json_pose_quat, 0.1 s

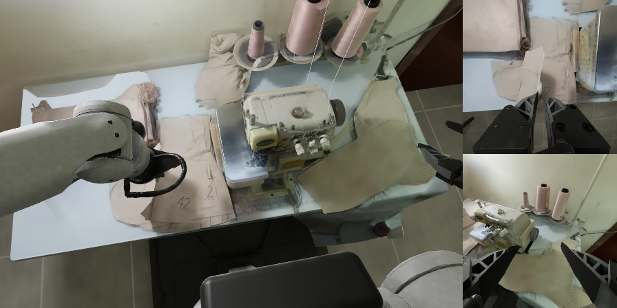R 259 -401 282, 76 30 -57, 38 -92 3, 82. L 306 175 167, 6 -5 -100, -3 -100 5, 9. Camera 116 32 801, 31 -5 -95, -16 -99 0
{"right": {"position": [0.259, -0.401, 0.282], "rotation": [0.078, -0.868, -0.180, -0.457], "gripper": 0.082}, "left": {"position": [0.306, 0.175, 0.167], "rotation": [0.024, 0.999, -0.015, 0.031], "gripper": 0.009}}

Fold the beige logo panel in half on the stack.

{"left": {"position": [0.301, 0.162, 0.160], "rotation": [0.037, 0.999, -0.010, 0.023], "gripper": 0.000}}
